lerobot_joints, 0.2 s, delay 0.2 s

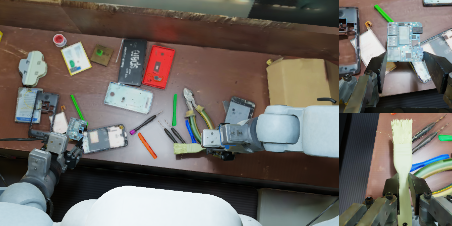R joints -148 -43 65 119 46 -16 -12, 246 -79 57, -7 46 -89, 99 15 0, 14. L joints 27 -3 83 -132 -66 -15 -44, 238 269 57, 61 -11 -78, -16 -99 1, 46. Camera 96 -2 1265, 19 2 -98, 10 -100 0
{"right_j1.pos": -147.9, "right_j2.pos": -42.9, "right_j3.pos": 65.4, "right_j4.pos": 119.1, "right_j5.pos": 46.1, "right_j6.pos": -15.8, "right_j7.pos": -12.0, "right_grip.pos": 13, "left_j1.pos": 27.4, "left_j2.pos": -3.2, "left_j3.pos": 83.4, "left_j4.pos": -131.9, "left_j5.pos": -65.8, "left_j6.pos": -14.8, "left_j7.pos": -44.5, "left_grip.pos": 46}

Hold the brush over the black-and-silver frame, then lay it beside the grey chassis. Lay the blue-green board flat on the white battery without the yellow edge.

{"right_j1.pos": -150.0, "right_j2.pos": -45.7, "right_j3.pos": 68.2, "right_j4.pos": 119.2, "right_j5.pos": 49.1, "right_j6.pos": -17.8, "right_j7.pos": -9.6, "right_grip.pos": 0, "left_j1.pos": 29.7, "left_j2.pos": -4.1, "left_j3.pos": 85.3, "left_j4.pos": -129.1, "left_j5.pos": -66.3, "left_j6.pos": -21.1, "left_j7.pos": -46.7, "left_grip.pos": 0}
